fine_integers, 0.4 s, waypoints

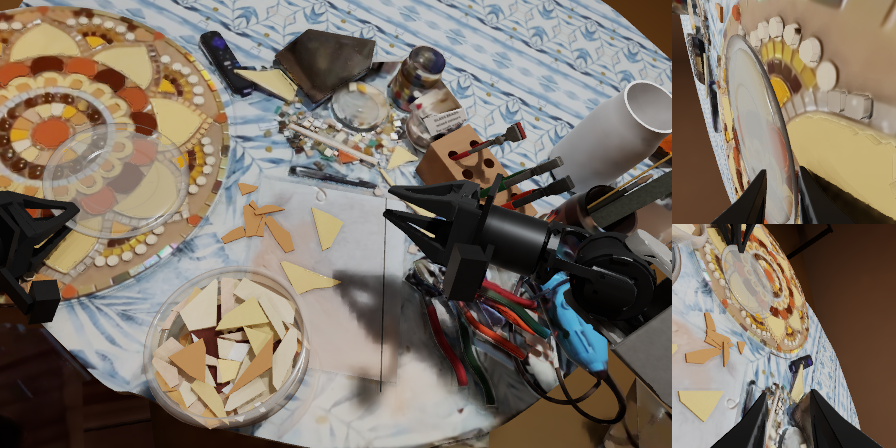R 476 -46 176, 59 75 -31, 58 -13 80, 26. L 579 299 25, 46 -73 -51, -28 42 -86, 20. Camera 278 165 629, 36 -28 -89, -23 -95 20
47605,-4576,17557,14404,20316,18124,2591,57905,29945,2496,-7167,24121,-13796,1956

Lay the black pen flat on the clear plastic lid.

47592,-4558,17533,14405,20326,18117,2639,56513,32789,3338,-7414,24721,-12789,2216
